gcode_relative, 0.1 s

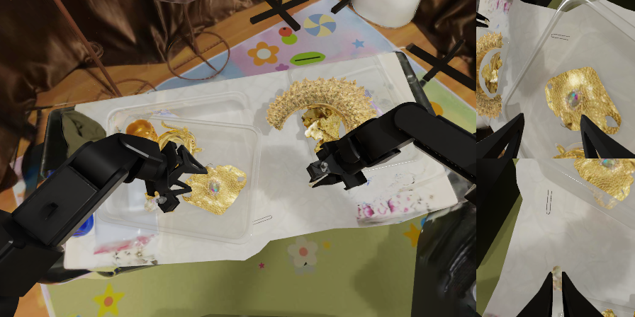R 589 -47 110, -16 52 -84, 90 43 9, 9. L 583 217 141, 4 -64 -77, -49 66 -57, 56. Base. Camera 351 78 735, 43 7 -90, 3 -100 -6

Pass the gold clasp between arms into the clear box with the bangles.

T1 G91 G1 X-0.8 Y0.7 Z6.1 A2.3 B1.4 C-0.9 S0.0
T2 G91 G1 X1.7 Y-9.6 Z5.8 A-2.5 B-0.7 C0.0 S56.2
